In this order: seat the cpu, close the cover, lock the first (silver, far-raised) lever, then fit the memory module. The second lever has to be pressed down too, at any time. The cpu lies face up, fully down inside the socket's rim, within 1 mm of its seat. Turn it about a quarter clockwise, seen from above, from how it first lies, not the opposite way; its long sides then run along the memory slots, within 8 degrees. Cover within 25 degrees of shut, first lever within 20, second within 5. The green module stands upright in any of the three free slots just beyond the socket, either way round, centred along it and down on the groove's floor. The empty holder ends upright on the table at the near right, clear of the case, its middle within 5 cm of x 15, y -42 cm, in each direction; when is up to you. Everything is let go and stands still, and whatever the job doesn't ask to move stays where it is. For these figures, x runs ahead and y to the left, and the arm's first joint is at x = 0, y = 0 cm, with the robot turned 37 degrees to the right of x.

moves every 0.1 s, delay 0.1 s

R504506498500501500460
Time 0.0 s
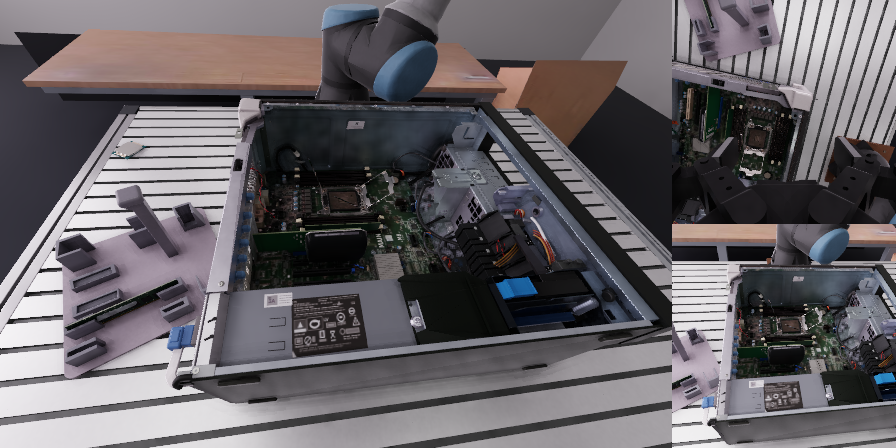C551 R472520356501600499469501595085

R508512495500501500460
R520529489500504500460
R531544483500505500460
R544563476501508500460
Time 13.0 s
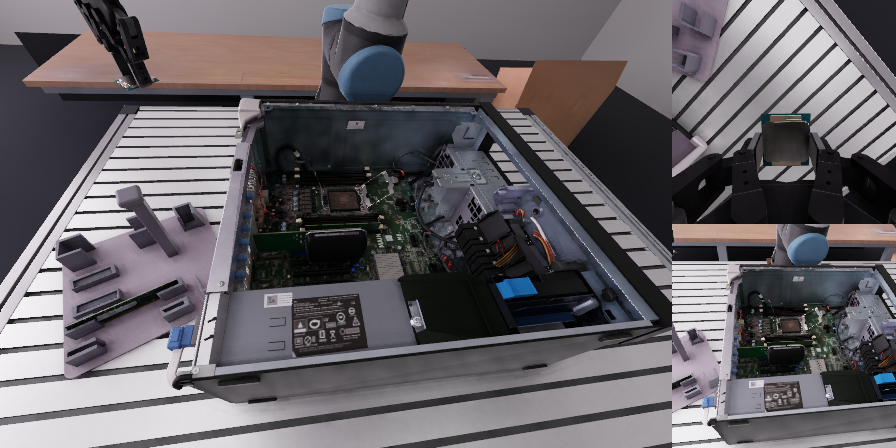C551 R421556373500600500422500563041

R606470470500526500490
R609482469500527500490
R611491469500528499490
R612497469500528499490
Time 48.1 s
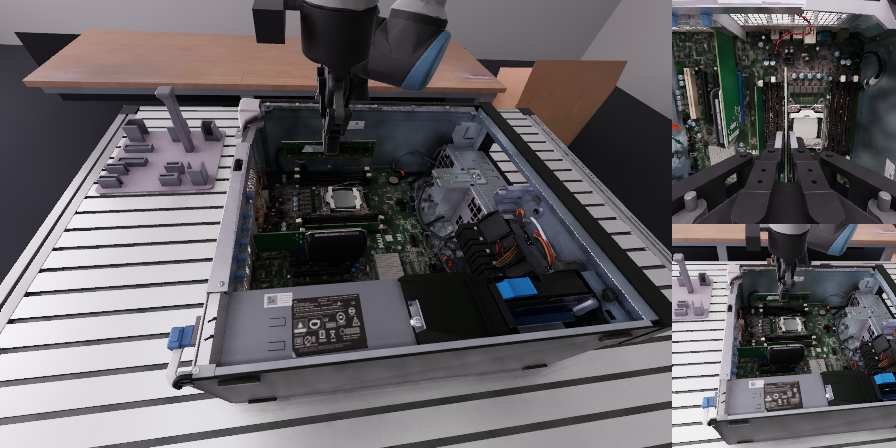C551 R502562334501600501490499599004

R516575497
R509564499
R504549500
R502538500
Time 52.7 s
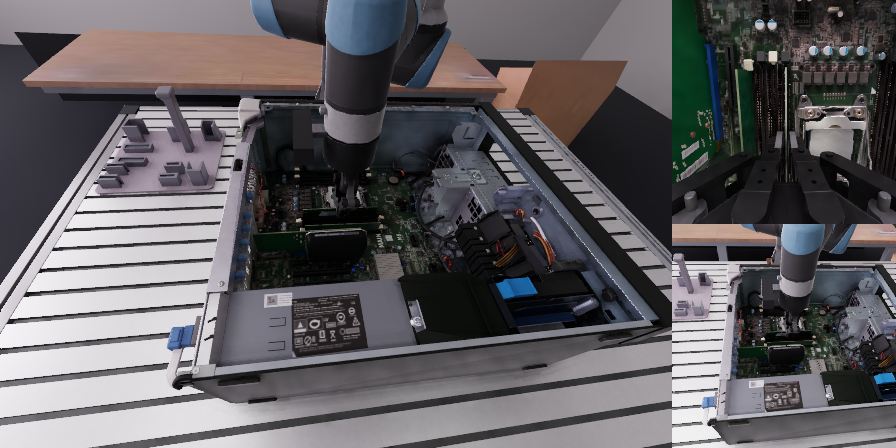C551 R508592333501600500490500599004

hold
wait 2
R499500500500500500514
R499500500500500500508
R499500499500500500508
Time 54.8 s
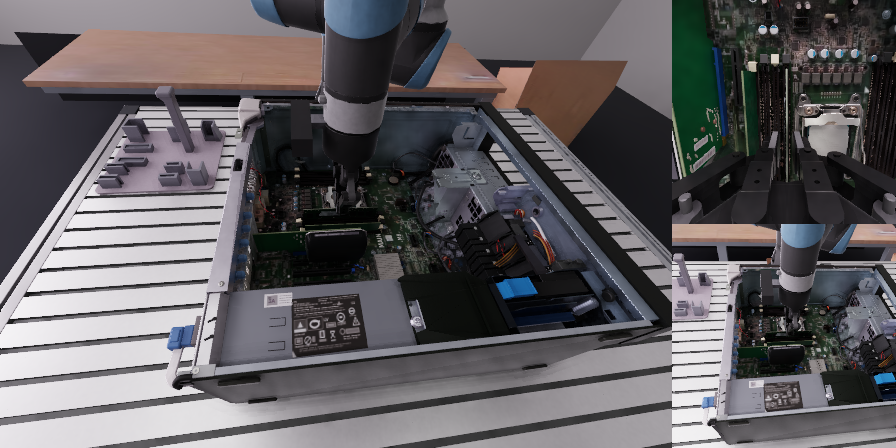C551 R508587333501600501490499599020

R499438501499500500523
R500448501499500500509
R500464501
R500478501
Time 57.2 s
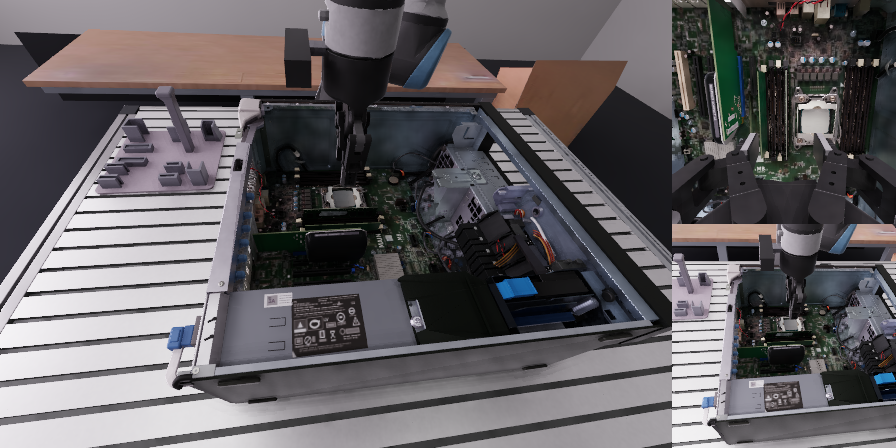C551 R507568333501600500490500599050

done
